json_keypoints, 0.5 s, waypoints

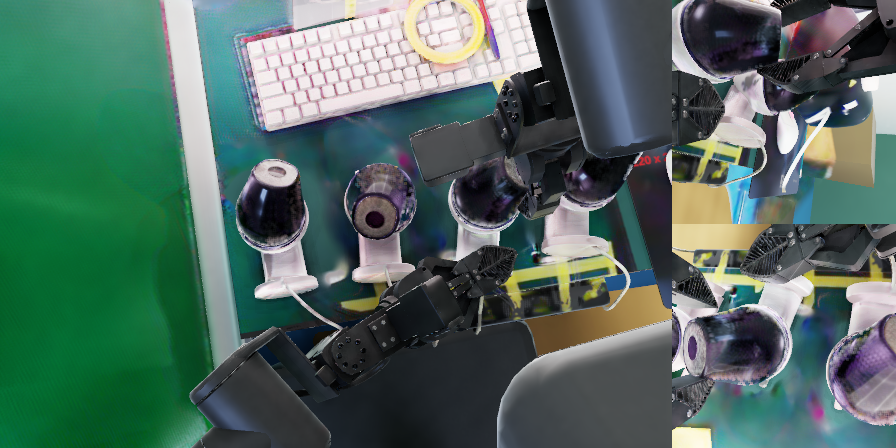R 301 -119 116, -8 -11 -99, 99 11 -9, 61. L 211 -91 84, 33 -87 -36, -94 -35 0, 0. Camera 153 116 832, 17 -3 -98, -16 -99 0
{"right": {"points": [310.6, -105.9, 234.5, 260.6, -123.0, 119.4, 340.9, -114.2, 111.8]}, "left": {"points": [171.9, 14.1, 127.1, 201.8, -94.2, 83.8, 220.6, -87.2, 83.9]}}

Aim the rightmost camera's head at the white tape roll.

{"right": {"points": [297.5, -102.1, 236.0, 254.6, -98.8, 118.7, 319.7, -123.0, 114.8]}, "left": {"points": [170.7, 17.1, 120.2, 200.3, -90.3, 74.5, 219.0, -83.3, 74.6]}}
